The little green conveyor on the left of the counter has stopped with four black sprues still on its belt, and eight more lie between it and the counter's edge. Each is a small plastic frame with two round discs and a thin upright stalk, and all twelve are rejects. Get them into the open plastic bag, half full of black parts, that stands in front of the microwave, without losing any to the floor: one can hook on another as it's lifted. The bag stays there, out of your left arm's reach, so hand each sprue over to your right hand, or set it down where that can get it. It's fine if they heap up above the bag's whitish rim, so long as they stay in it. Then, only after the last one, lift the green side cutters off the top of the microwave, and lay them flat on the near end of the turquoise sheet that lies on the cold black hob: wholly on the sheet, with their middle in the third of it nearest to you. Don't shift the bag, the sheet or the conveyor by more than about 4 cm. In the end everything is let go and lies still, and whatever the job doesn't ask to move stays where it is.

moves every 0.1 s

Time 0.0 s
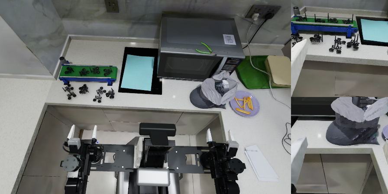C563 R591696304507503600600503493101 L424692307502497600600499498101

L500494508495500500500
L501484515492499500500
L500482525488499501500
L498482531487498502500
L498488536487499502500
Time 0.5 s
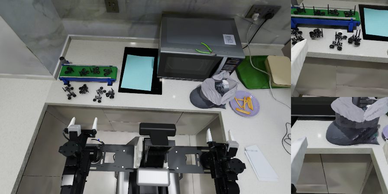C563 R591696304507503600600503493101 L424688317501515599600500499101

L494491537488498501500
L493497537488499501500
L488499537490497501500
L486503536491498501500
L486506535491499501500
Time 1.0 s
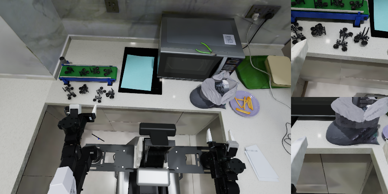C563 R591696304507503600600503493101 L420688334498534594600502501101

L481509533492498500500
L481511531493499500500
L477514528493498500500
L478514525494499499500
L485507517497499500500
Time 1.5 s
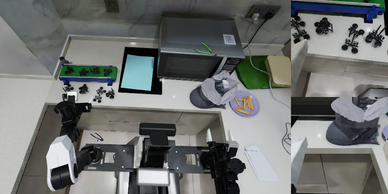C563 R591696304507503600600503493101 L412695346498546589600501502101

L486506513498499500500
L486505512499500500500
L485507512498499500500
L488506510
L490503509500500500500
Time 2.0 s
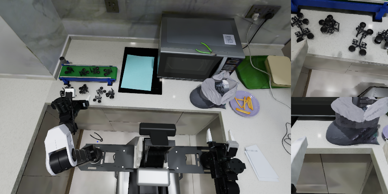C563 R591696304507503600600503493101 L406700352497550586600499504101

L492502507
L492501506
L493500505500500501500
L493501505
L494500506
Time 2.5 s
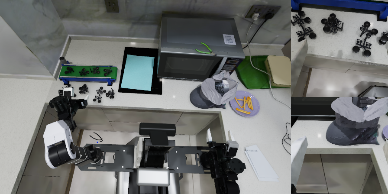C563 R591696304507503600600503493101 L403703353497552586600499504101

L495500505
L497498503
L498496503
L499496502
L499496502
L499496502
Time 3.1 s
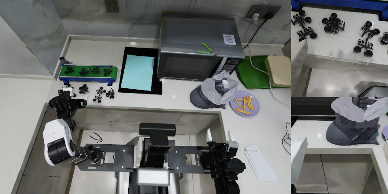C563 R591696304507503600600503493101 L402703354497552586600499504101

L500496503
L500497502
L500498501
hold
hold
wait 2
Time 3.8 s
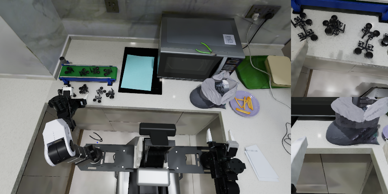C563 R591696304507503600600503493101 L402702354497551586600499504101

L500507507499497500464
L500514513498494500464
L503523518496492500478
L504527521495491500500
L506529523495492500500
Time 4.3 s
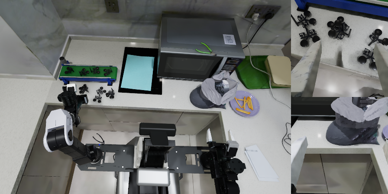C563 R591696304507503600600503493101 L402709362484553583598502518065

L506528522496492500500
L505519514497496500500
L504515512498497500500
L501512512499494500500
L503515512498495500500
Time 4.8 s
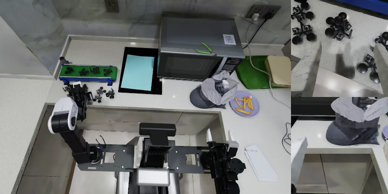C563 R591696304507503600600503493101 L403718369475557578596503529065

L503513510498497500500
L502510509499497500500
L501507507499497500500
L502507506
L501506506499498500500
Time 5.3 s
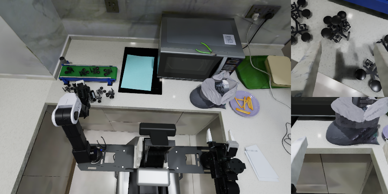C563 R591696304507503600600503493101 L403722373471558576594505533065

L501507505499497500500
L501506506499497500500
L501505503
L501502501
hold
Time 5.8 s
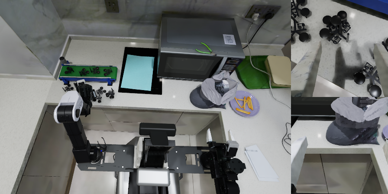C563 R591696304507503600600503493101 L403724374468558575593505535065

hold
hold
L498506504500500500462
L497511508500500500462
L495516510500500499476
L495516510500500499495
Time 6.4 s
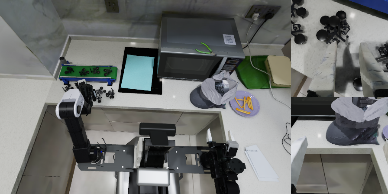C563 R591696304507503600600503493101 L403728377468559575593505536027

L495511507
L496509506
L496508506
L496508506
L497508505
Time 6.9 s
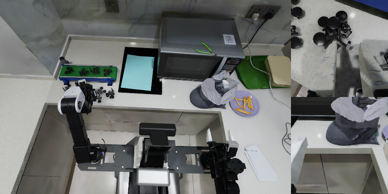C563 R591696304507503600600503493101 L401732380468559574593505536027

L498505503
L498505503
L498505504
L497507504
L498505503
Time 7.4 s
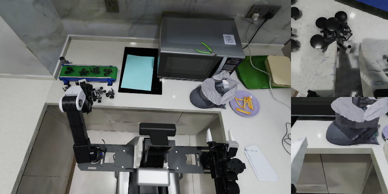C563 R591696304507503600600503493101 L400735382468559574593505536027

L498503502
hold
hold
hold
hold
L500500500500499500473
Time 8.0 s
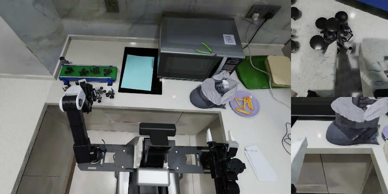C563 R591696304507503600600503493101 L400735382468559574593505536020

L500500500500499500473
L500500500500500500487
hold
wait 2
L500490500
L500481500
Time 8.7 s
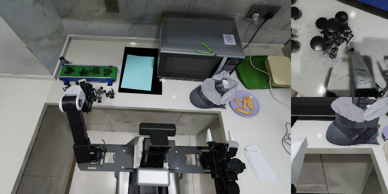C563 R591696304507503600600503493101 L400734382468560574593505536003

L500469501
L500463502
L499464501
L499469501
L499482501
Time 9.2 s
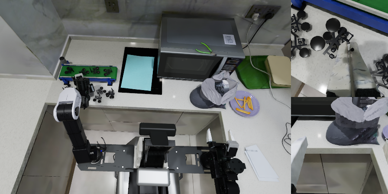C563 R591696304507503600600503493101 L400720382468559574593505537003

L500492501
hold
hold
hold
L510500498500503500497
L520500497499506500497
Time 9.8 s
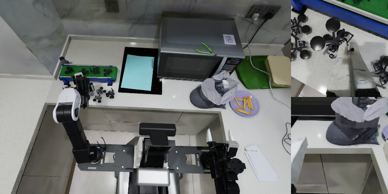C563 R591696304507503600600503493101 L402718383469558575594504535003

L532500496499509499497
L537499495499511499497
L539500494498511500497
L539499495498511500497
L539499495498511500497
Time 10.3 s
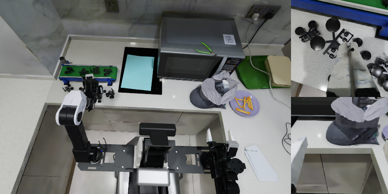C563 R591696304507503600600503493101 L419718380483561578598504518003

L538499494499511500497
L539500494499512500497
L539501494498512500497
L539500494498511500497
L539499494498511500497
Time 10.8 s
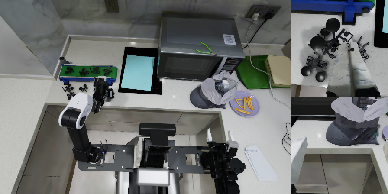C563 R591696304507503600600503493101 L435719377496563578600505501003

L539499495499511499497
L539499495499511499497
L540499495499511499497
L540499495499511499497
L539500495499511499497
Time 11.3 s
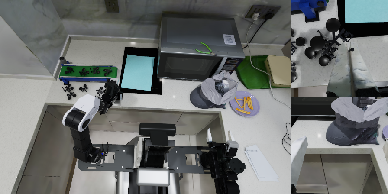C563 R591696304507503600600503493101 L453720373510565575598504483003

L539501495499511500497
L539503495498511500497
L539504494498512500497
L539504495498512499497
L538505495498511499497
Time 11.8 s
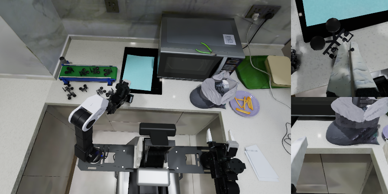C563 R591696304507503600600503493101 L473721370526568569593502462003

L538507495499511500497
L538507494499511500497
L539508494498511500497
L539507495498511500497
L538508495499511500497
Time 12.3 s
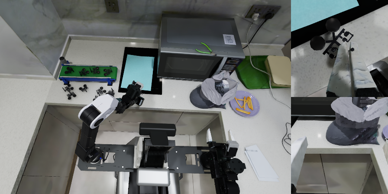C563 R591696304507503600600503493101 L490724367537569562585501448003

L538508494499511500497
L538508494498511499497
L538507494498511499497
L537509495499510500497
L535510495499509500497
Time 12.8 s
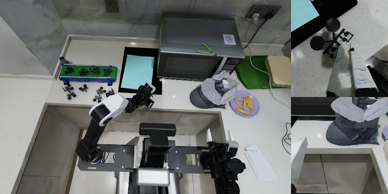C563 R591696304507503600600503493101 L507728364548570552574499433003

L523508496499506500497
L519508497500503500497
L518509497500502500497
L519509497500503500497
L515508498
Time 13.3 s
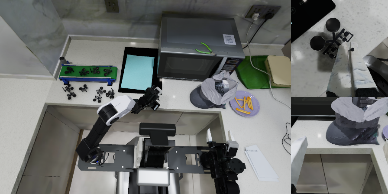C563 R591696304507503600600503493101 L518733362552571547569498427003

L512506499
L510506499
L508505499
L507504499
L507504499
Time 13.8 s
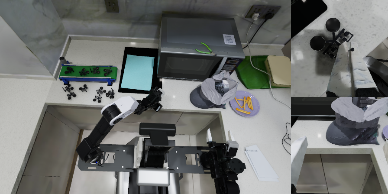C563 R591696304507503600600503493101 L521735361552572547569498427003

L508504499500501499497
L506503499
L503501500
hold
hold
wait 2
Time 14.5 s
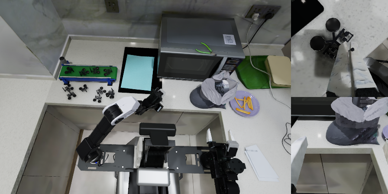C563 R591696304507503600600503493101 L523737361552571547568498427003

R500499500500500500460 L501499500500500500540
R500498501500500500460 L501498500500500500540
R499491505495500500460 L499492498500500500540
R499484508491499500460 L497486497500500500531
R498479516486498499468 L495478496500499500518
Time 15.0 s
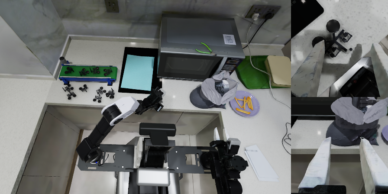C563 R591691305506508600600503494033 L523734360552571547568498427060

R494478523483496499485 L494473496500499500507
R491483530482495499500 L488474497501498499500
R491487534483495499500 L483476499501496499500
R489493536483495498500 L475486501501493500500
R485496536484493498500 L471494504501491500500
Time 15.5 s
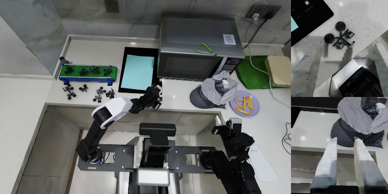C563 R587682318499530596600501501024 L517723360551569551572498431064

R478501535485490499500 L469499504501491500500
R480504535486492498500 L469500504501491500500
R477507533487492497500 L469499504501491499500
R476509532488491497500 L470499505502491499500
R473512530489491498500 L469500505502491500500
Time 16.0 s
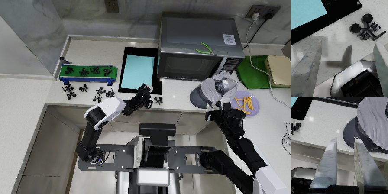C563 R579681332488545589599500513024 L504723362544568559581498441064

R473513529489491498500 L470500504501491500500
R471515526489491497500 L469499504501491499500
R471516524490491497500 L470499504502491499500
R469519521491491497500 L469500504502491500500
R468520519491491497500 L470500504501491500500
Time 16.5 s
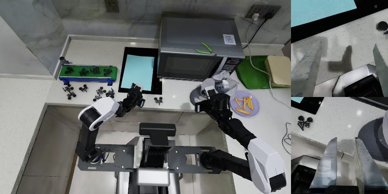C563 R565687345477558578596500529024 L489723365535565567589499455064

R467520516492491497500 L469499504501491499500
R467521515492491497500 L469499505501491499500
R466522512492491497500 L469500504501491500500
R466523510493491496500 L470500504502491500500
R466524507493491496500 L470499504502491499500
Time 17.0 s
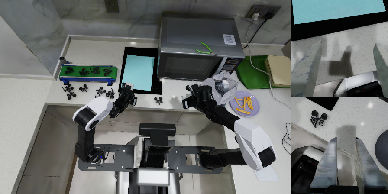C563 R550695351469567567591500542024 L476722368526563573595498468064

R466524506494491497500 L469500504501491499500
R466525503494491497500 L469499504501490500500
R467525500494491496500 L469499503501490500500
R468527499495491496500 L470499503502491499500
R469528500495492497500 L469500504502491499500
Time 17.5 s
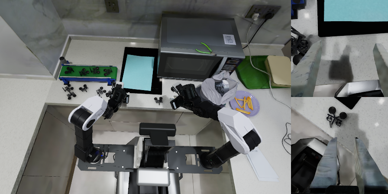C563 R537704352464573558585499553024 L464722370516561578598498482064

R474532501495494498500 L469500503501491499500
R478534503496495498500 L471500503501491500500
R487525502497497498500 L480500502501494500500
R493524502498498498500 L484500501501495500500
R495523503 L483500501500495500500
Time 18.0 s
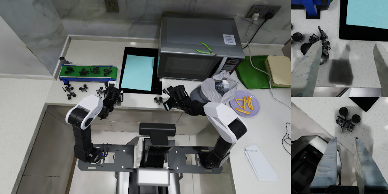C563 R528714354461575553581500559024 L453721373508559581600497493064

R495522503 L483501501500495500500
R496521501 L486501501500496499500
R497517501 L489501500500496499500
R497513501 L490500500500497500500
R498511501 L492501500500498500500
